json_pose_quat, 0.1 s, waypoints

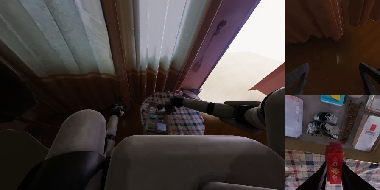R 460 -172 93, 1 -2 -100, 100 8 0, 23. L 529 283 78, 71 14 -69, -3 -97 -22, 89. Base. Camera 65 61 722, 70 0 -72, 0 -100 0
{"right": {"position": [0.460, -0.172, 0.093], "rotation": [0.007, 0.679, 0.734, -0.004], "gripper": 0.023}, "left": {"position": [0.529, 0.283, 0.078], "rotation": [0.099, -0.917, 0.055, -0.382], "gripper": 0.089}, "base": [0.000, 0.000, 0.000]}

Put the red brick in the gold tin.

{"right": {"position": [0.445, -0.134, 0.093], "rotation": [0.005, 0.702, 0.712, -0.002], "gripper": 0.017}, "left": {"rotation": [0.098, -0.917, 0.056, -0.382]}}
